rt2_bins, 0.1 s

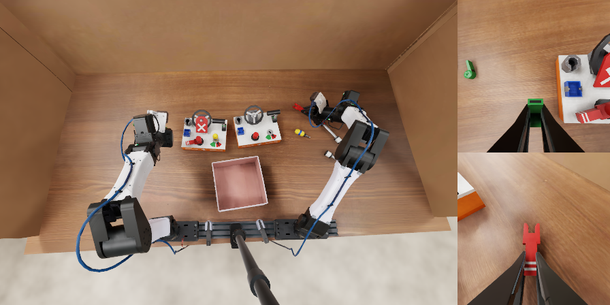R 516 -334 28, 50 65 -58, 79 -61 0, 13. L 375 279 120, 61 -1 -79, -7 -100 -4, 14. Camera 31 33 899, 31 -1 -95, -2 -100 0

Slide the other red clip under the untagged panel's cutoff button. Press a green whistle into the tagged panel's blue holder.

0 128 128 128 128 128 128 255 131 121 129 127 115 128 255
